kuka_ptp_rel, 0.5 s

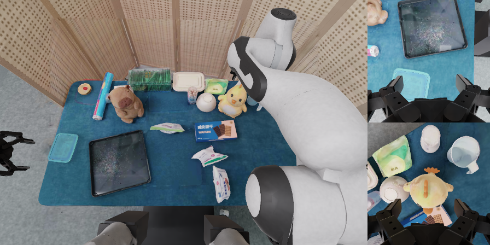R joints 2 28 -6 -87 3 115 -25, 690 -288 234, 0 -1 -100, -42 -91 1, 85. L joints 7 -12 43 -133 -10 111 90, 317 539 259, 7 -37 -93, -99 -14 -2, 85. Camera 236 -32 880, 36 1 -93, 5 -100 1

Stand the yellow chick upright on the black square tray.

R: PTP_REL {A1 -0.14, A2 3.86, A3 -0.06, A4 -3.05, A5 1.00, A6 6.88, A7 1.25}
